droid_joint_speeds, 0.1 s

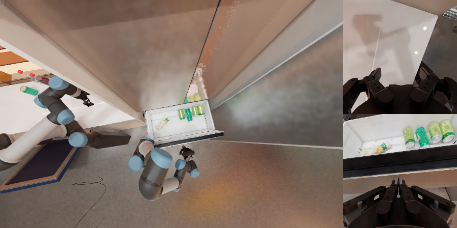R joints -274 -68 131 -123 -61 -128, 233 -583 250, 51 41 -76, 48 -87 -14, 2. L joints -205 -117 117 -89 -90 18, 326 250 571, -1 1 -100, -67 -74 0, 85. Camera 273 -430 1492, 18 6 -98, 35 -94 1

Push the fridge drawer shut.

[-0.20, 0.47, 0.04, -0.12, 0.27, -0.71, 1.00, 0.00, 0.00, 0.00, 0.00, 0.00, 0.00, 0.00]
